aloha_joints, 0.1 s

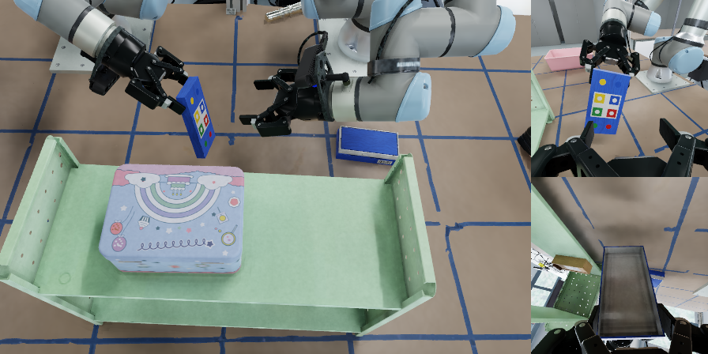R joints 78 -103 148 -152 -31 92, 383 -78 213, 32 81 -50, -94 21 -26, 76. L joints -86 -97 -116 -97 32 135, 390 36 217, -28 -88 -39, -95 30 0, 88. Camera 889 38 807, -49 5 -87, 1 100 5
[-1.501, -1.694, -2.031, -1.695, 0.561, 2.349, 1.00, 1.370, -1.803, 2.589, -2.650, -0.538, 1.600, 0.87]

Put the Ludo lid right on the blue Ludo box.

[-1.507, -1.700, -2.028, -1.701, 0.549, 2.353, 1.00, 1.468, -1.718, 2.589, -2.868, -0.444, 2.034, 0.41]
